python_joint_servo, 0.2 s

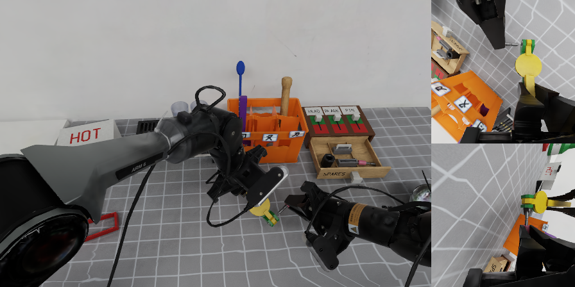R joints 20 94 -19 -36 -40 -83, 281 -114 86, 57 58 -58, 32 50 81, 11. L joints -42 115 -83 -11 51 104, 310 -13 102, 10 -24 -97, -60 76 -25, 15. Camera 11 35 589, 66 2 -75, 0 -100 -3
right.servo_j([0.346, 1.634, -0.335, -0.632, -0.697, -1.448])
right.gripper.move(0.011)
left.servo_j([-0.726, 2.003, -1.455, -0.184, 0.889, 1.811])
left.gripper.move(0.015)

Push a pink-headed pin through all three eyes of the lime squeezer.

right.servo_j([0.345, 1.638, -0.333, -0.634, -0.705, -1.453])
right.gripper.move(0.000)
left.gripper.move(0.000)
